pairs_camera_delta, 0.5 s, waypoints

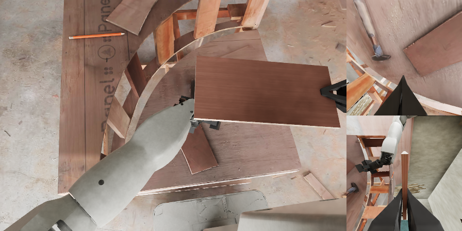R 319 -48 515, -100 -7 -3, 6 -36 -93, 8. L 45 -1 824, 3 2 100, -26 97 -1, 0. Camera 618, 7 -36 -93

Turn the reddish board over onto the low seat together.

R: position x=+0 y=+0 z=+0 grip=-8 | L: position x=+10 y=-10 z=+46 rotation rx=-10.3 ry=-3.8 rz=-0.2
